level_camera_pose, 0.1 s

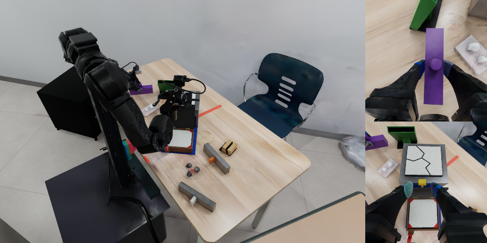R -10 632 826, 7 64 77, 100 0 -10, 35. L -242 757 1093, 64 76 12, 15 2 -99, 32. Camera 825, 0 68 73, 100 0 0
R498658456507564577600500490035 L440689523564576512515502401032

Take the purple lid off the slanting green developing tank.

R498658457507564577600500490036 L439693528564576513520500402000
